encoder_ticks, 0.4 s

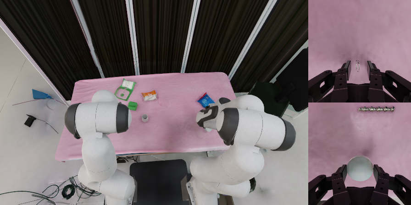R joints -27 2 10 -160 -1 162 -60, 362 -358 72, 0 0 -100, -1 -100 0, 51. L joints -21 15 22 -154 -28 167 94, 393 299 27, 0 -1 -100, -93 36 -1, 32. Camera -115 37 1153, 54 -1 -84, -3 -100 -1
1744,2074,2160,225,2038,3895,1361,51,1808,2220,2302,290,1725,3949,3122,32

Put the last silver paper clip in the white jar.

1744,2074,2160,225,2038,3895,1361,11,1833,2252,2273,308,1692,3961,3139,32
